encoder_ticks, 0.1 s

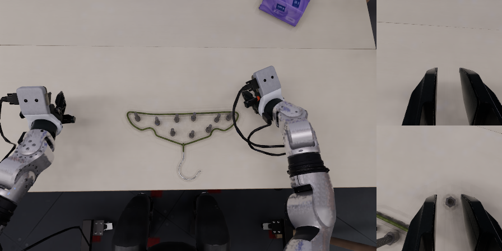R joints -60 -34 40 44 41 35 24, 446 -124 47, 60 40 -69, 55 -84 -2, 24. L joints -6 74 -17 -6 -84 11 26, 339 334 93, 85 21 -49, 24 -97 0, 22. Camera 151 24 719, 26 -1 -97, 15 -99 5
1371,1661,2501,2550,2520,2446,2327,24,1983,2894,1859,1979,1090,2169,2340,22

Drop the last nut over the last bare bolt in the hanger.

1367,1672,2507,2592,2505,2414,2339,25,1983,2894,1859,1979,1090,2169,2340,22
